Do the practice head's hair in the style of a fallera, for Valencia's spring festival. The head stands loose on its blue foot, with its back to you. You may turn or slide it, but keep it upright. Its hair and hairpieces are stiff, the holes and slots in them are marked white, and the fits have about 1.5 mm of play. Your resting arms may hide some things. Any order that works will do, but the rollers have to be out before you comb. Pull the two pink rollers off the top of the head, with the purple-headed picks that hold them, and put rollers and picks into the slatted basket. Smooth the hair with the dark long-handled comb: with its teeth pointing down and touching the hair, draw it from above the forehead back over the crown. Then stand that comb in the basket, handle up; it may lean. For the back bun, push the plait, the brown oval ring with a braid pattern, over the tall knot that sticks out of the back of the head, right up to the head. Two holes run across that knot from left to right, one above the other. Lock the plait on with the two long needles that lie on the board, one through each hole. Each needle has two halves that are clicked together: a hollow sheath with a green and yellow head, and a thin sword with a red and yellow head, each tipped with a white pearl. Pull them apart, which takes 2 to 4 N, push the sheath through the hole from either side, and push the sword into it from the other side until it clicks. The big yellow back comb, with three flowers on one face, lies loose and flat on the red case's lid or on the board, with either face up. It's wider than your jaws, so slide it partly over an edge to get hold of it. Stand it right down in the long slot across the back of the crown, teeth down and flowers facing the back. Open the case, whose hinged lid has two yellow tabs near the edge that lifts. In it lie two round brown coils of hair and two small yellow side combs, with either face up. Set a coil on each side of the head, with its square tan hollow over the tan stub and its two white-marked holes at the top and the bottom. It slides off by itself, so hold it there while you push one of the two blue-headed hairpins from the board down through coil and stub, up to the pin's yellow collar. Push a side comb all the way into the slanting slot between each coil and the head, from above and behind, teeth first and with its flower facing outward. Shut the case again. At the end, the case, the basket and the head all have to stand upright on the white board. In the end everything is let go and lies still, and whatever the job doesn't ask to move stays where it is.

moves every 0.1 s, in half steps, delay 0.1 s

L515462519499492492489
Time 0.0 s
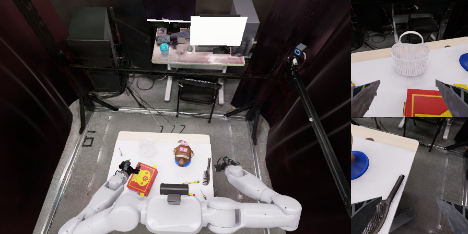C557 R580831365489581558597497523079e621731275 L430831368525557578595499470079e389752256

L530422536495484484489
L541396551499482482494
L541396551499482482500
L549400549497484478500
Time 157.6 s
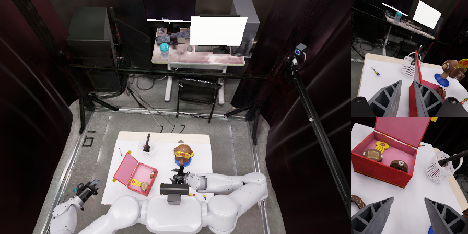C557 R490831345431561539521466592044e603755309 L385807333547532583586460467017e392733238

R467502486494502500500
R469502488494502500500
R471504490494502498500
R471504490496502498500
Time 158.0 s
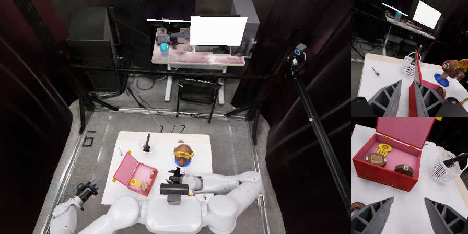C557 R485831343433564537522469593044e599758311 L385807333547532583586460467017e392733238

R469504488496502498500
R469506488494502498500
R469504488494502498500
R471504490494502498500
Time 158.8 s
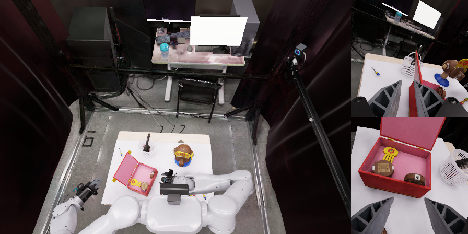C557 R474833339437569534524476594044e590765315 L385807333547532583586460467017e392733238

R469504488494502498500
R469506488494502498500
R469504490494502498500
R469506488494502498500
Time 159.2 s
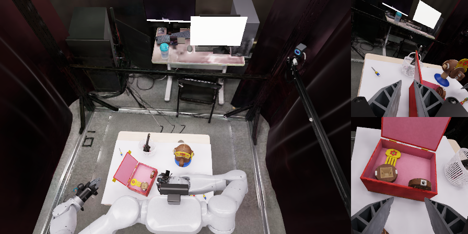C557 R468834337439572533525479594043e584769316 L385807333547532583586460467017e392733238

R469502490494504498500
R471504488494504498500
R471504488496502500500
R471506490494502498500
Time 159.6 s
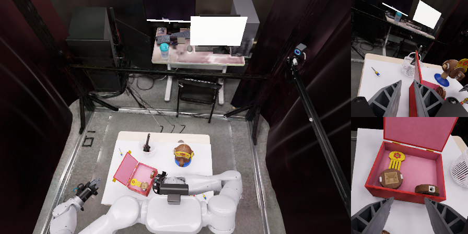C557 R463835335441575531527482595044e578773316 L385807333547532583586460467017e392733238

R471506490494502498500
R467504490494502498500
R469506488494502498500
R469504490494504498500e463504514
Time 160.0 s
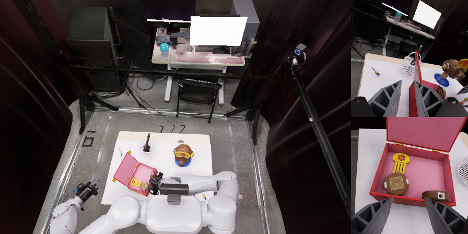C557 R458837333443577529528485595044e572776317 L385807333547532583586460467017e392733238

R471506490494504498500e463500516
R470502494498500498500
R472504496496502498500
R472508498494502498500
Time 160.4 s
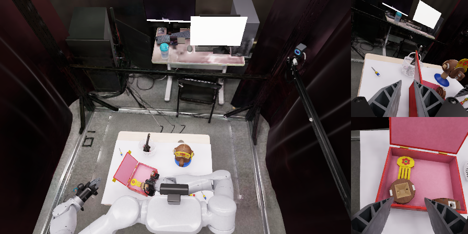C557 R452838332445579527530489595043e565777319 L385807333547532583586460467017e392733238

R470510500494502498500e463496516
R468512500494502498500e461492519
R470508504496502498500
R470510502496504498500
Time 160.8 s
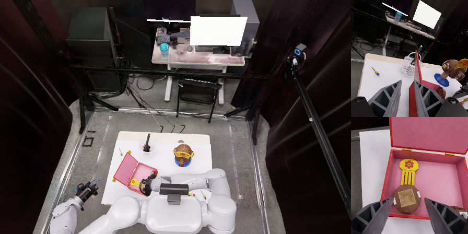C557 R447840331447582524532493595044e559777320 L385807333547532583586460467017e392733238

R470510502496504498500
R472510498494502498500e463488516
R478510503e469482520
R481508515500500498500
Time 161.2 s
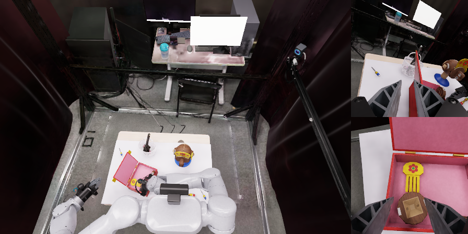C557 R441843332449583522534496594043e552776322 L385807333547532583586460467017e392733238

R483510509498502498500
R486508507498502498500
R486508505496502498500e479486513
R488508503e479484515
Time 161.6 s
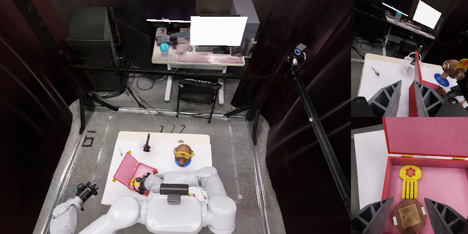C557 R439844333451584521535497594044e548775323 L385807333547532583586460467017e392733238

R487504511
R489506507498500498500
R492506503
R492504503
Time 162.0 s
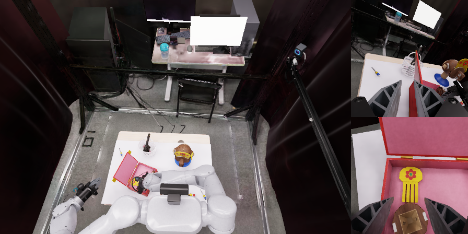C557 R437846334452585520535498594043e545773325 L385807333547532583586460467017e392733238

R492504505
R492504505e485488509
R492504505498502500500e485486511
R492504505
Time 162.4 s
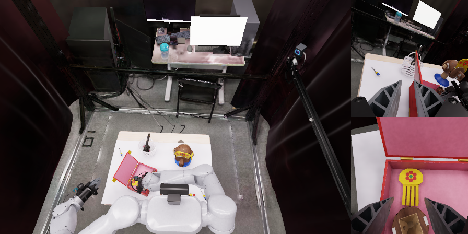C557 R435847335452586519536499593043e543772325 L385807333547532583586460467017e392733238

R492504505
R492504503
R492504503498500498500
R492504503
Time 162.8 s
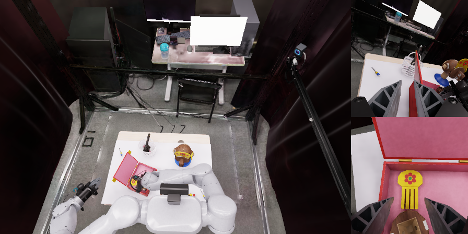C557 R434848336453586519536500593043e541771326 L385807333547532583586460467017e392733238

R492504503
R496502504
hold
hold
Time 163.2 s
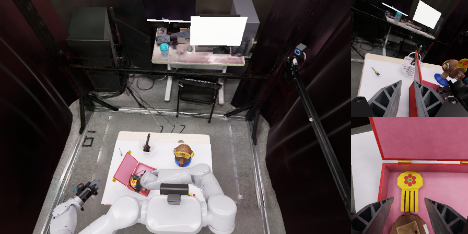C557 R433848336453586518536500593043e539771326 L385807333547532583586460467017e392733238

hold
hold
L470498504498508502540
L441496508498516504540
L435496514498514506533
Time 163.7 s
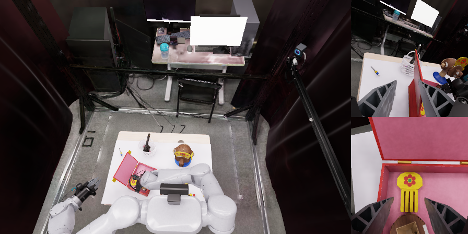C557 R433848336453586518536500593043e539771326 L380806333551533579584461462050e389733243

L469494514495522508514
L495492514493530508505
L521492517493532508500
L537492514491532509500
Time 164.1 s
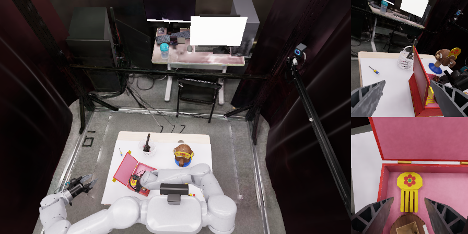C557 R433848336453586518536500593043e539771326 L377805335563539567577463448064e384733254

L545490513491534507500
L547488513493534508500e487476543
L547490513493534508500e489478543
L551492509491536507500
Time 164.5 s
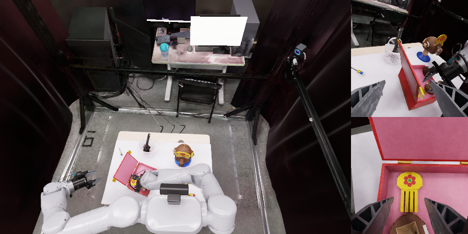C557 R433848336453586518536500593043e539771326 L385803338574545551567464435064e382730260

L555490512491534507500
L561488514493534508500
L567490510496528504500
L570492507498520502500
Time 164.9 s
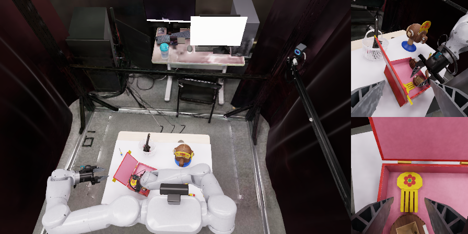C557 R433848336453586518536500593043e539771326 L397802339580552529552463423064e381728266

L564496502498514502500
L540496501500508502500
L530496500500504502500e500488500
L530498500498504502500e500486500
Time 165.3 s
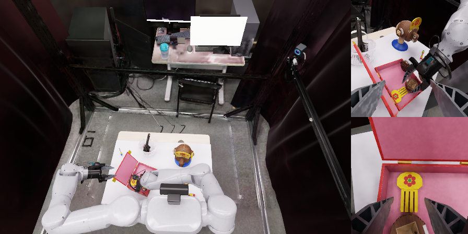C557 R433848336453586518536500593043e539771326 L408801340582553521545463419064e381727266

L534500496
L528500498500504500500
L520498499
L516500499500502500500
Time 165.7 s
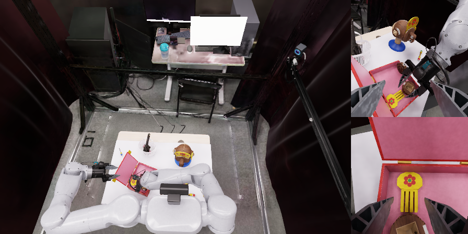C557 R433848336453586518536500593043e539771326 L414801340582554519543463418064e381726265

L514500499
L512500499498502502500
L510500501
L512500501
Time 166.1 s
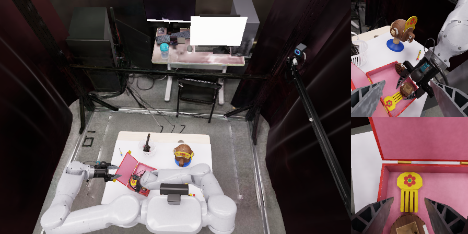C557 R433848336453586518536500593043e539771326 L416801340582554518542462418064e381726265

L510500499
L504500498
Le500492506
Le499492508
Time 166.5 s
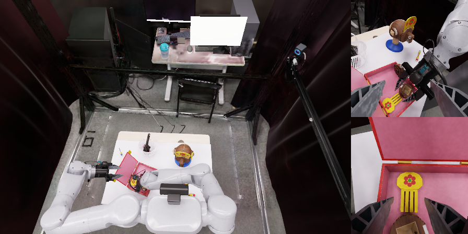C557 R433848336453586518536500593043e539771326 L418800340582554517542462418064e381726265

hold
hold
hold
hold
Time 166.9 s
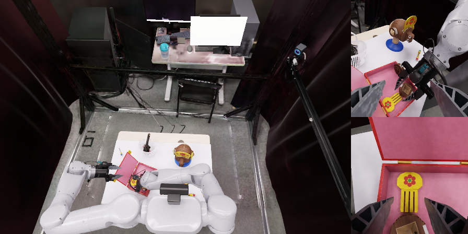C557 R433848336453586518536500593043e539771326 L418801340582555517542462418064e381725266

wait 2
R498504500
R498508500
R498510500
R498510498
R498506498
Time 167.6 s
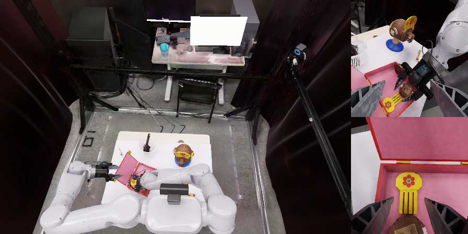C557 R433850337453586518536500593043e538771326 L418801340582554517542462418064e381725266

R498506498
R498508498
R498510498
R498510498
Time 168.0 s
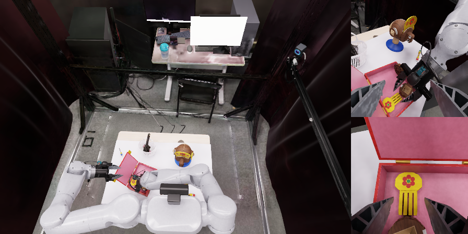C557 R432851337453586518536500593043e538771325 L418801340582554517542462418064e381725266

R500508496
R500508496
R498508498
R498510498
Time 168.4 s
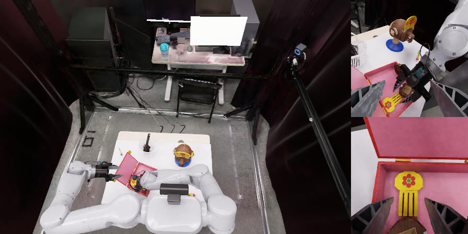C557 R432852337453586518536500593043e537771325 L418801340582554517542462418064e381725266

R498510498
R500508496
R500506498
R498508498
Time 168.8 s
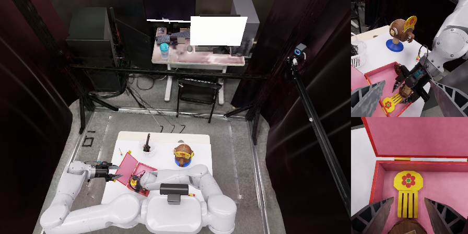C557 R432854337453586518536500593043e536772325 L418801340582554517542462418064e381725266

R498510498
R498512496
R500508496
R500506496
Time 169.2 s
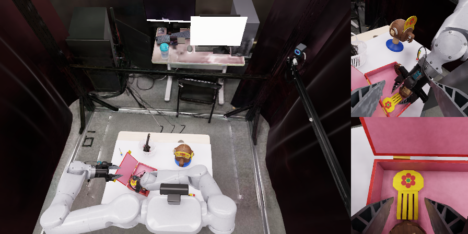C557 R432855337453586518536500593043e535772324 L418801340582554517542462418064e381725266

R500508498
R500510498
R500512496
R498508496
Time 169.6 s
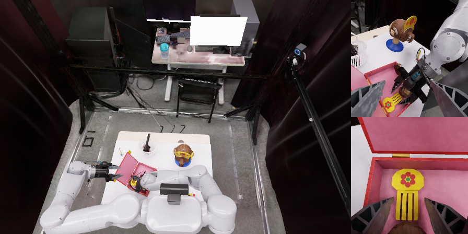C557 R432857338453586518536500593043e535772324 L418801340582554517542462418064e381725266

R498506496
R498508498
R500510496
R500506496
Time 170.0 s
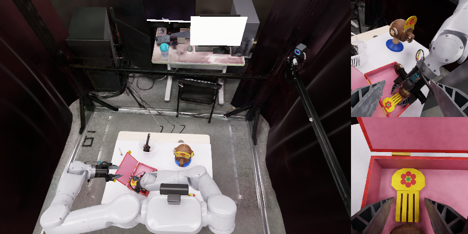C557 R431858338453586518536500593043e534772323 L418801340582554517542462418064e381725266

R500504496
R500504496
R502504496
R502504496
R502502496
R502502496
R502504496
R502504496
R502504496
R502504496
R502504496
R500500500
hold
R502498500
hold
R502500500500500500460
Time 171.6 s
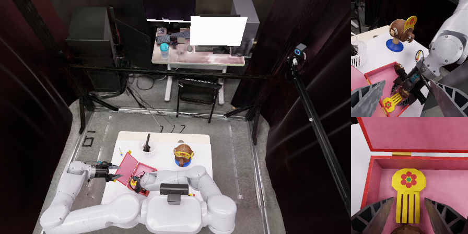C557 R431858337453586518536500593043e534773323 L418801340582554517542462418064e381725266

R502500502500500500460
R500498500500500500470
R500498500500500500470
R500500502500500500470
R500500502
R500498500
R502498500
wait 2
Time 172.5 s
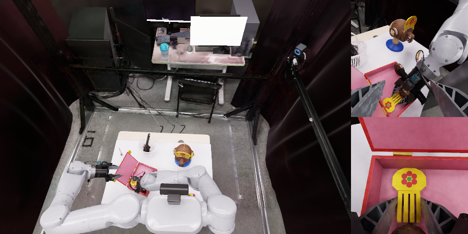C557 R431858337453586518536500593031e534773323 L418801340582554517542462418064e381724265

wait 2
L510500473
L520500443
L518500433
L539500460500502500500
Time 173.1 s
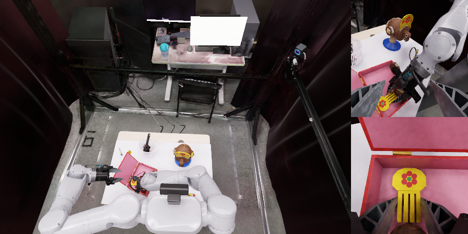C557 R431858337453586518536500593031e534773323 L420800333582554517542463417064e382723260

L555502486e503486490
L551500493e500488500
L529500510
L516500525
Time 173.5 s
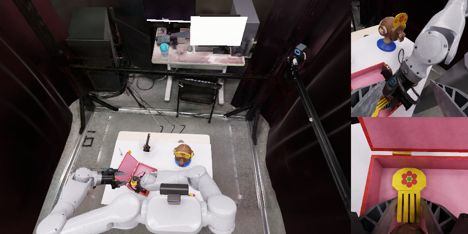C557 R431858337453586518536500593031e534773323 L429801331582555517542463417064e383722257

L512500529
L508498525
L507498520
L505500516
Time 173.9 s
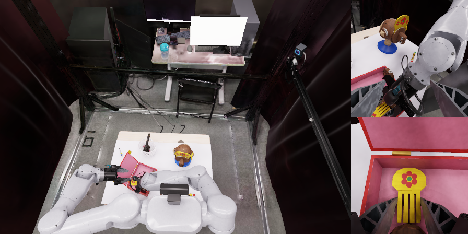C557 R431858337453586518536500593031e534773323 L432801335582554516541462417064e382722261

L503500514
L503500514
L503500514
L503498512
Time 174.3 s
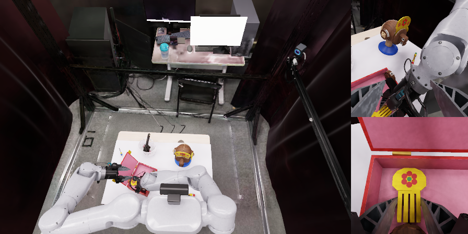C557 R431858337453586518536500593031e534773323 L433801338582554516541462417064e381723263

L501498510
L499500508
L498500504
hold
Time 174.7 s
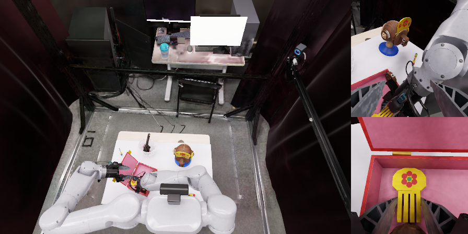C557 R431858337453586518536500593031e534772323 L433801339582554516541463417064e381723264

hold
R503498512
R507496522
R507496522
R509480519
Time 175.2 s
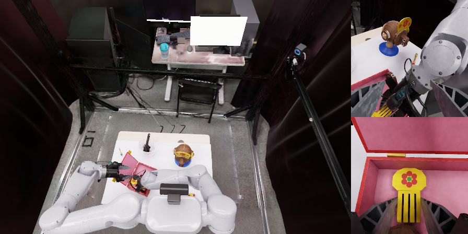C557 R432857340453586518536500593031e535772324 L433801339582554516541463417064e381723264

R509464517
R507444514
R507434509
R508432503495488510490
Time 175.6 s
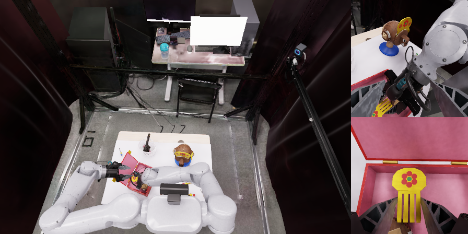C557 R434849342453587518536500593031e539768328 L433801339582554517541463417064e381723264

R512434503491476517490
R523442516491472515490
R525446518491470513490
R523448516491468509490
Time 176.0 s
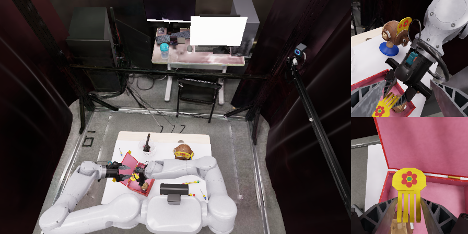C557 R436836341442582502518511598031e547761334 L433801339582555517541463417064e381723264

R523448514491468507490
R521446515492468505490
R523448516492468503490
R521448515490468499490
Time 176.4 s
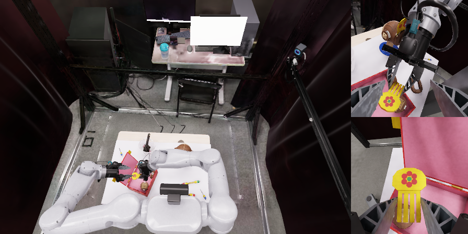C557 R440825341440577480493520598031e550749339 L433801339582554517541463417064e381723264

R517448513490466497490
R515448513490466495490
R515448511490468493490
R515448509491468491490
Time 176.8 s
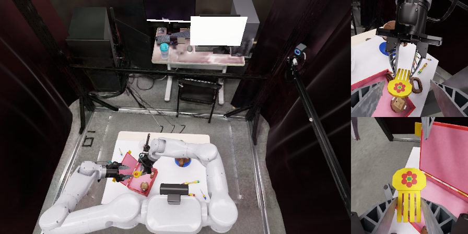C557 R444814342449575458470530591031e544739342 L433801339582554517541463417064e381723264

R515450509491468489490
R505472508497482492490
R498494506
R500502498
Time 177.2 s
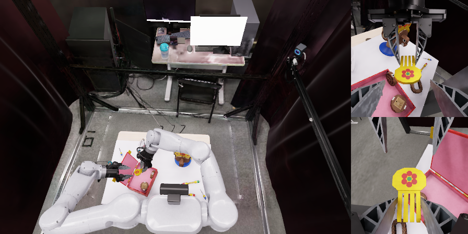C557 R447806344461575447458537583031e535733342 L433801339582554516541463417064e381723264

hold
hold
L516508503498500502500
L528514508496500504500
L530514504
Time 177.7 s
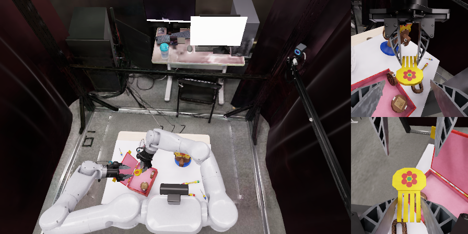C557 R447806344461575446458537583031e535733342 L435802341581556516543462418064e381723265

L524512502
L520512499498500502500
L520512499
L514508499
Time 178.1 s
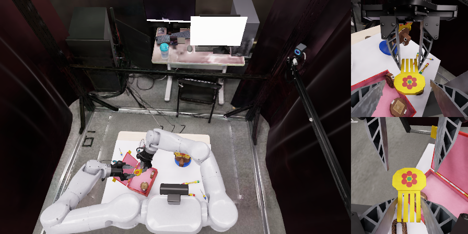C557 R447807344461575446458537583031e535733342 L439804341580557516543462418064e381724267

L510508499
L512508499
L514508499
L514508499
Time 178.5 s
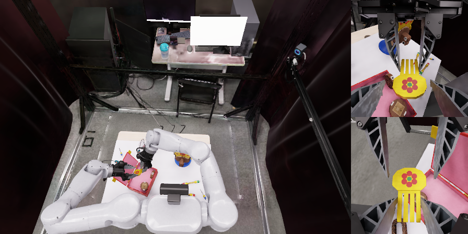C557 R447807344461575446458537583031e535733342 L440805342580557516543462418064e381724268

L512508499
L508506497500502500460
L506502496500502500460
L504502498500500500460
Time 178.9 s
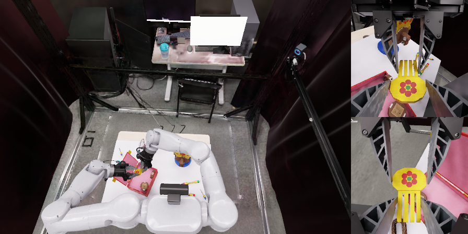C557 R447807344461575447458537583031e535733342 L442806342581557515543462418050e381724269

L502502498500500500460
L502502498500500500460
L502502498500500500460
hold
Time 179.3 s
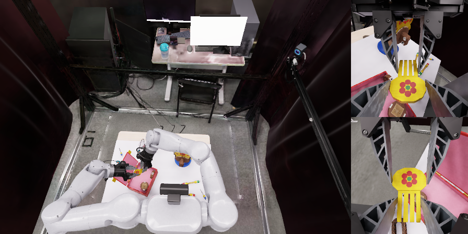C557 R447807344461575447458537583031e535733342 L442806342581557516543462418049e381724269

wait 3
R500498500498500502516
R500498500498500502516
R498500500500500500513
hold
hold
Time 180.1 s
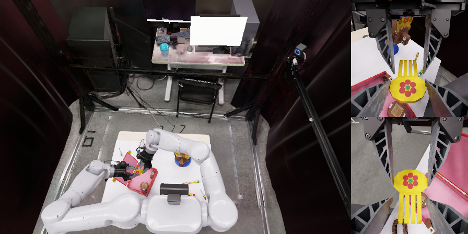C557 R446806343461575446457538582046e535732342 L442806341581557516543462418049e381724269

R502502504
R502502504
R511486517
R520468527
R526472528504504500483
R527482522504508502483
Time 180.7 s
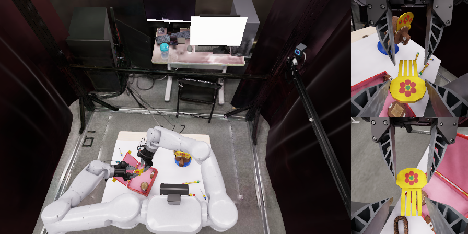C557 R449803346462575446457537582042e537731342 L442806341581557516543462418049e381724269

R529488514502508502490
R529490514504508500500
R528500506504510500500
R526508498504510502500
